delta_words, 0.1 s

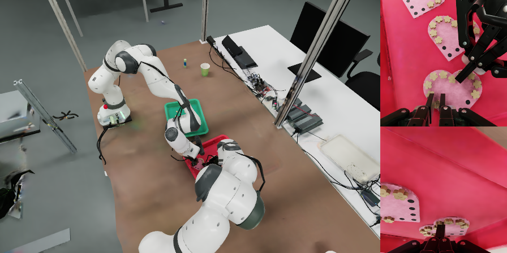R 86 1173 609, -61 70 36, -50 1 -87, 0. L 36 1172 638, 36 93 9, 24 1 -97, 11. Camera 1196, 0 79 61, 100 0 0

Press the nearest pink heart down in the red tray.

R down 5 near 1 tipaway 0 open 1 L tipaway 0 close 9
